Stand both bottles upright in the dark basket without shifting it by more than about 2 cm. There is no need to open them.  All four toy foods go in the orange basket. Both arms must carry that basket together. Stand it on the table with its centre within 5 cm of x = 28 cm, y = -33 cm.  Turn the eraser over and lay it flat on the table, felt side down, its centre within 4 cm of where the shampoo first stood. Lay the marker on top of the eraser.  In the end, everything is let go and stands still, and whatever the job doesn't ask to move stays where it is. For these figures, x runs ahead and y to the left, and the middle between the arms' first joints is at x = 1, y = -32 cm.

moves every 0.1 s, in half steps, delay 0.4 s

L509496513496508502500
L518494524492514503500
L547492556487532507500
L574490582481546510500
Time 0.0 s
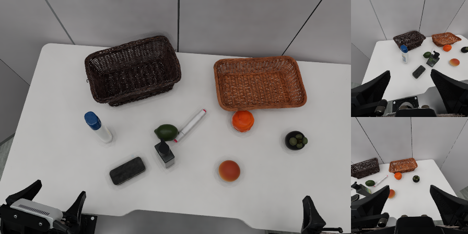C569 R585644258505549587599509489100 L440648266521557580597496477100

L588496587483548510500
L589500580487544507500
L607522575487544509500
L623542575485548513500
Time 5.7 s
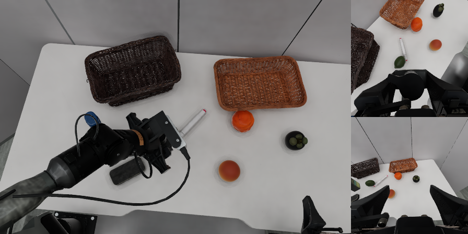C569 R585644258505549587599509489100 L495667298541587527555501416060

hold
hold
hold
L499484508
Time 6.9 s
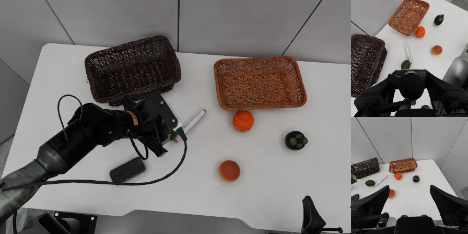C569 R585644258505549587599509489100 L493654310542586529556501417060

L465502644
L467508644498502502490
L466516642
L471550625
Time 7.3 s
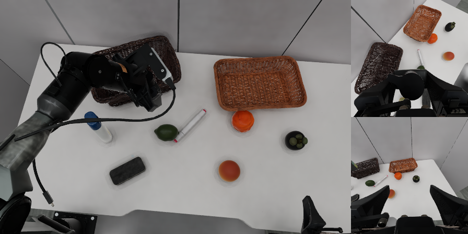C569 R585644258505549587599509489100 L487651336541586529556501417060

L476580609
L484614574
L492632547496500500490
L498632524
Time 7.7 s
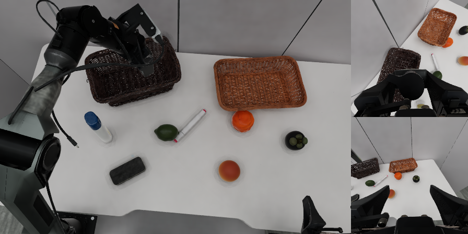C569 R585644258505549587599509489100 L481652361541586530556502417060

L503626514
L505606506
L504586504
L504562502
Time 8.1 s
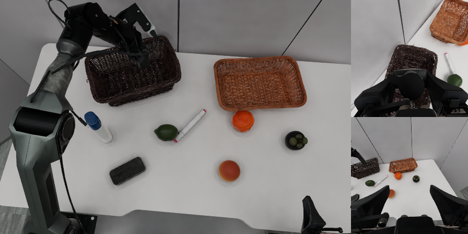C569 R585644258505549587599509489100 L477671371540587528556501417060

L504546502
L504532500
L504524498
L504518496498500500532
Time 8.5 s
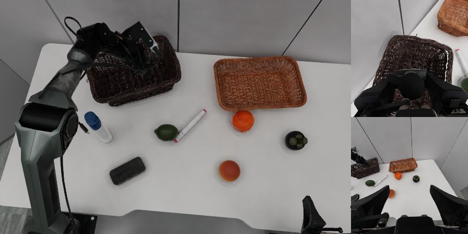C569 R585644258505549587599509489100 L478686371541587528556501417060

L504514496496500500532
L504514496496498500525
L503514494496500500506
L501516492
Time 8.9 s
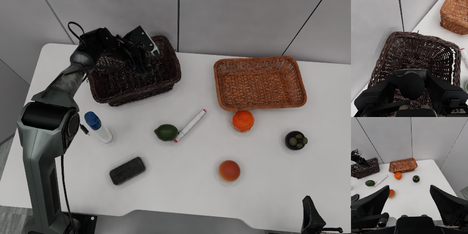C569 R585644258505549587599509489100 L478689372541586529556502417065

L501516492
L501516492
L501516492
L501512494
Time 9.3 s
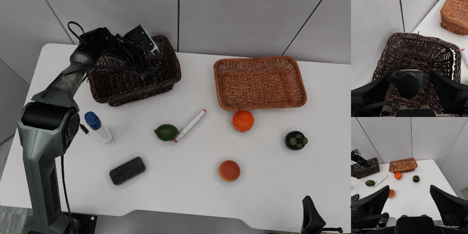C569 R585644258505549587599509489100 L478688372541586530556502417090

L502506496
hold
hold
hold
hold
